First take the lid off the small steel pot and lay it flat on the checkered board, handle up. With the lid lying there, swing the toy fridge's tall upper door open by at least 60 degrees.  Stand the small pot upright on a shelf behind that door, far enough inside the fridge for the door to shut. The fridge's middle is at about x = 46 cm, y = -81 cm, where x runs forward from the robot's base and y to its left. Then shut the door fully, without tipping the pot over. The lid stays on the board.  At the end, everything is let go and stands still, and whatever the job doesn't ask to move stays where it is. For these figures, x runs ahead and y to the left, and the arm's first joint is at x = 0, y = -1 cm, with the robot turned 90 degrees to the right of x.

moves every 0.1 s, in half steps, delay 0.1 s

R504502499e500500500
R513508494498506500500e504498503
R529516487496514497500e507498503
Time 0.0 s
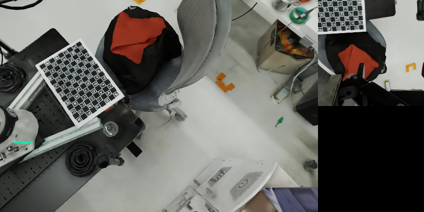C576 R420595368494599510440489579088e363518259

R551528477494526497500e513496507
R573538469493536495500e520494510
R589550460489544494500e526494513
R599560450487550491500e531492516
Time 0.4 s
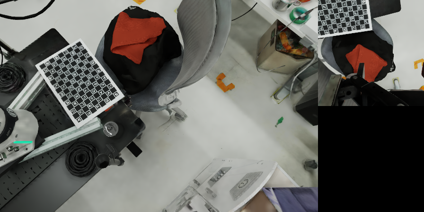C576 R427599364496600507449492586088e364517260

R607570441485556491500e535492519
R611578430486562489500e537492519
R613584420486566487500e541494520
R611590410485570485500e543494521
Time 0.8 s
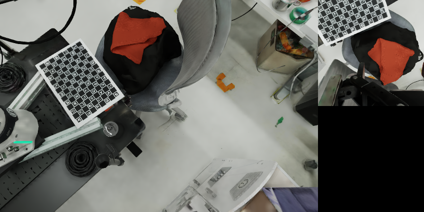C576 R442609354502600500475500597088e369516262

R607594401485572485500e545494521
R600598393485572483500e547496521
R593602388485572483500e548496524
R584604382485572481500e550498524
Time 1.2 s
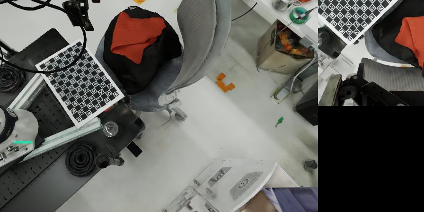C576 R458623338508599490511509599088e376516265

R573606378485572481500e550500524
R561606375488570479500e551500522
R549604375488568479500e551502522
R536602377490566480500e549502520
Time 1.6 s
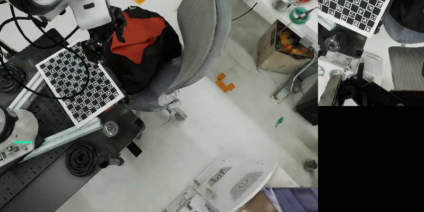C576 R469639319511597478547514587088e383515268

R523598380492564480500e547504519
R510594384494560480500e545504519
R499590390494558480500e543506519
R488586396495554483500e542506516
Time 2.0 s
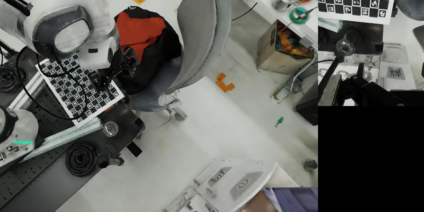C576 R472654300512594469573513567088e389516270

R478580404497552483500e540508514
R473574411499548485500e538508514
R467566420501544486500e534508513
R465560430500542488500e532508512
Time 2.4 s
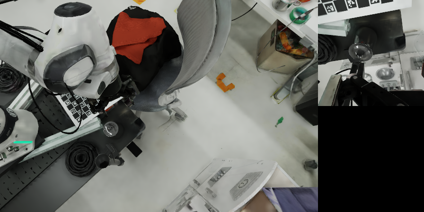C576 R469666285510593464589508545088e395517272

R463554438502538490500e531508510
R463546448502534490500e527506509
R468540457502528492500e523506509
R470532464501524494500e519506506
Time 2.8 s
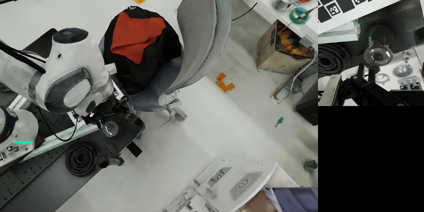C576 R463673276508592462596504528088e399518274

R477524473503518494500e515504505
R485516481503514496500e512504502
R492510490503508496500e506502501
R499506496503504496500
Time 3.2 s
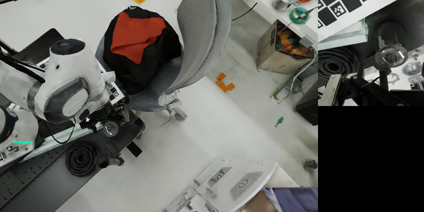C576 R459676272506592462598502520088e401518274

R500504498
hold
hold
hold
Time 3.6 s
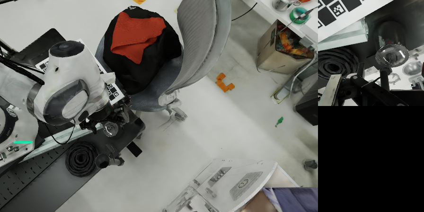C576 R459677271506592462598501519088e401518274

hold
hold
hold
hold
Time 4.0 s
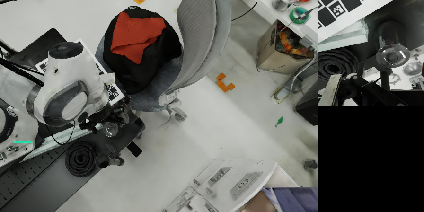C576 R459677271507593463598501519088e401518274

R500500502500500500460
R500500500500500500460
R500500500500500500460
R500500500500500500460
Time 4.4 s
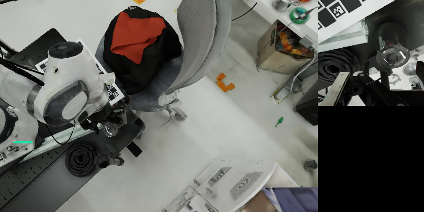C576 R459677271507593463598500519070e401518274

R500500500500500500460
R500500500500500500460
R500500500500500500460
R500500500500500500465
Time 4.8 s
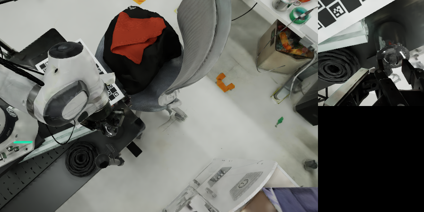C576 R459677271507593463598500519030e401518274

R500500500500500500475
R500500500500500500484
R500500500500500500485
R500500500500500500485
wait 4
R498480510
R496462520
R491452547
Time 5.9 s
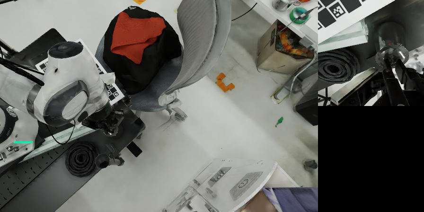C576 R459677272507592463598500519015e400518274

R482446570500498502490
R478452569
R471466576499490504490
R467478577499488504490
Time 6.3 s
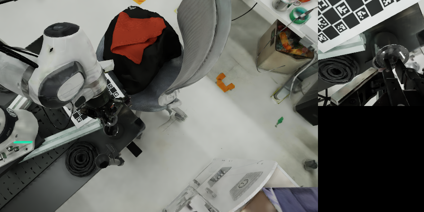C576 R459672281508592462598499519015e396517272

R464488579499488504490
R463496583499490504490
R465502583497490504490
R467506577497492504490
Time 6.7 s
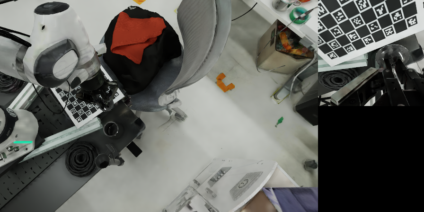C576 R454671294510593464596499526015e394517274

R472518562496494501490
R481526547
R486530538
R492528533
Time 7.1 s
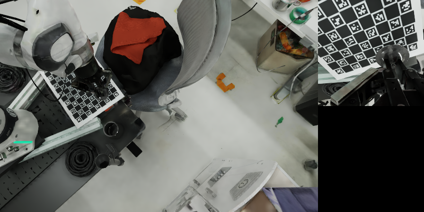C576 R449673303512593464595500531015e395517279

R497524528
R498522522
R501520516
R499520514
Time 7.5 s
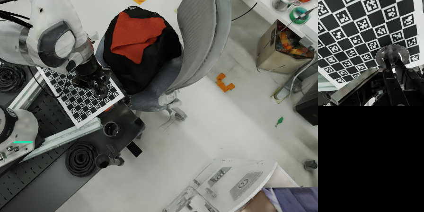C576 R448677306512592464595500531015e398518285

R500520512
R500520512
R502516513
R502510511
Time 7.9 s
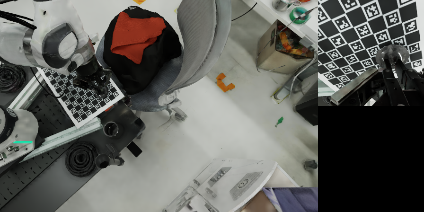C576 R448680307511593464595500530015e399520288

R504506509
R502504509
R502504509
R502504509
R501504506
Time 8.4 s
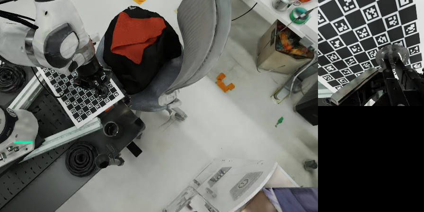C576 R448680307511592464595500530015e400520289

R499504504
hold
hold
hold
R498502500500500502525
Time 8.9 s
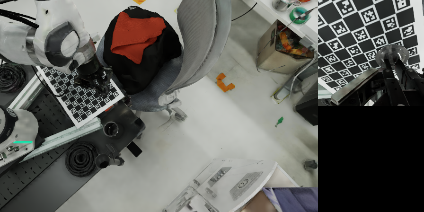C576 R448681308512592464595500530015e400520290

R498502500500500502525
R498502500500500502524
R500500500500500502515
R502498500500500500506
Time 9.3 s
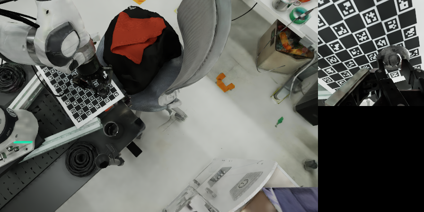C576 R448681308511592463595501530037e401521290

R502496498
R502496498
R500496498
R500496498
R500496498
R500496498
R500496498
R507468497
R513440494
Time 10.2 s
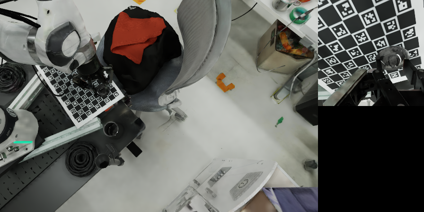C576 R448681308511592463595500530040e400520290

R532428480
R548428464502498502500
R542444463
R550464453500496502500
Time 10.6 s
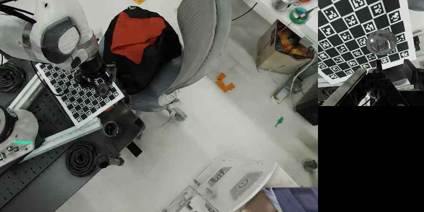C576 R454673306512592463595500531040e397518283

R555476448
R564484441
R557490450498494502500
R561490449498494502500
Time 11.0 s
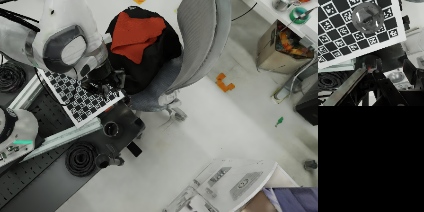C576 R462669299511593464595500531040e396517278

R567494450498492500500
R576494446498492500500
R566500454498494500500
R568502452498494500500
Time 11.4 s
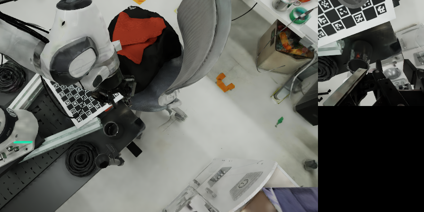C576 R471667291512593465595500533040e398518277

R573502451498492500500
R580502446498492500500
R566504454496494501500
R568506452496494501500
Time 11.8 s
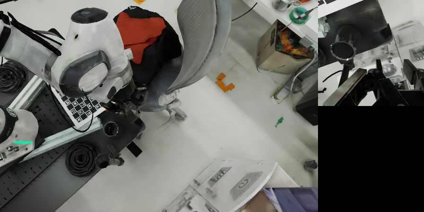C576 R480665284513593465594500535040e401518277

R572508453498494502500
R579508448498494502500
R566508456
R568518454498494500500
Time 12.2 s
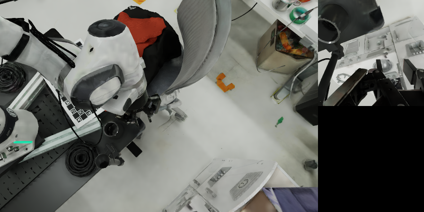C576 R490664276514593465593500537040e405520279

R570528455498492500500
R575536448498492502500
R562534455496494501500
R564542455496494501500
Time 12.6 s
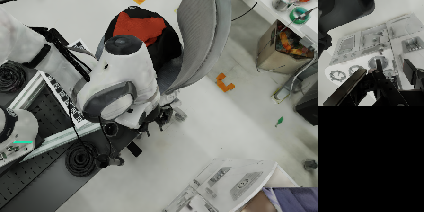C576 R499666269515593465592500539040e411522281

R567548458496492499500
R574554453496490499500
R563548461496492501500
R565552460496492501500
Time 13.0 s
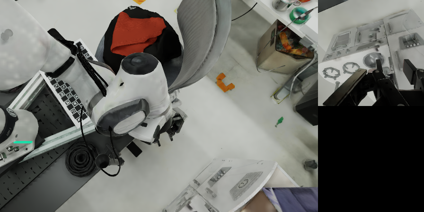C576 R507671262516592465591500542040e419527284

R569554460496492501500
R576556456496490499500
R565550462496492499500
R563554459496492499500
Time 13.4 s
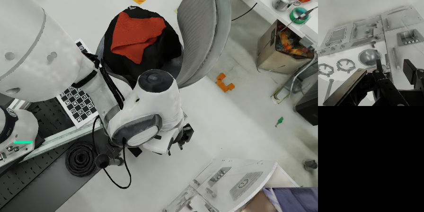C576 R516676255518592464589500545040e428533285

R565558460496490499500
R572562457498490500500
R560554465498492500500
R560560463496490499500
